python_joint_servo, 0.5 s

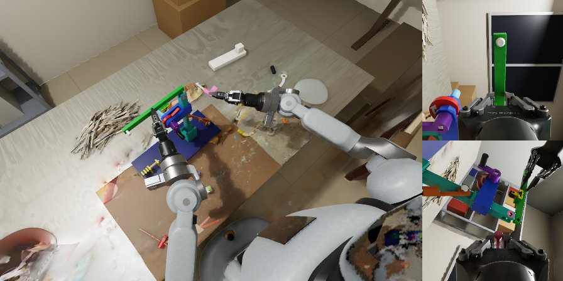R joints -59 45 11 94 -77 27 24, 562 -152 302, 64 76 9, -38 22 90, 16. L joints 67 -71 -2 -120 -98 -26 -23, 569 69 357, 99 -17 0, 0 2 100, 20. Camera 138 129 960, 36 -24 -90, -55 -83 0
right.servo_j([-1.031, 0.790, 0.185, 1.641, -1.349, 0.463, 0.421])
right.gripper.move(0.016)
left.servo_j([1.169, -1.243, -0.043, -2.101, -1.715, -0.448, -0.405])
left.gripper.move(0.020)

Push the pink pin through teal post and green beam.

right.servo_j([-1.228, 0.762, 0.282, 2.066, -1.057, 0.221, -0.109])
right.gripper.move(0.000)
left.servo_j([1.191, -1.242, -0.041, -2.074, -1.725, -0.443, -0.358])
left.gripper.move(0.000)
